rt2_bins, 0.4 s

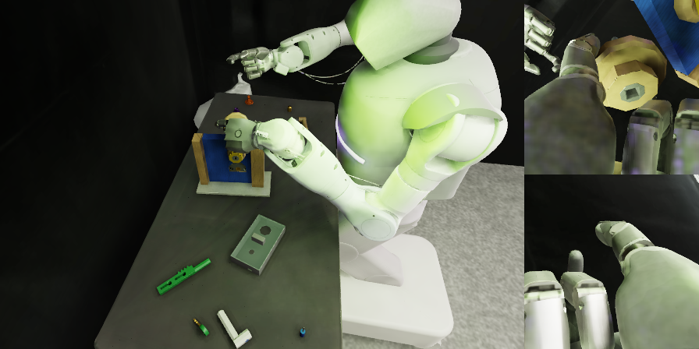R 497 -233 375, 44 85 27, -79 22 58, 28, tips -51 -72 199, -47 -106 197, -29 -73 101, -9 -76 96, 11 -84 87. L 473 3 272, 16 -75 -64, 98 21 -1, 75, tips -56 54 199, -57 146 197, -23 80 98, -2 81 92, 15 86 84. Camera 364 727 826, 4 -70 -72, -100 -5 0

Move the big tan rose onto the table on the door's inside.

0 115 135 119 127 124 130 173 128 128 128 128 128 128 128 128 128 128 128 128 128 128 128 118 116 134 123 130 118 170 128 128 128 128 128 128 128 128 128 128 128 128 128 128 128
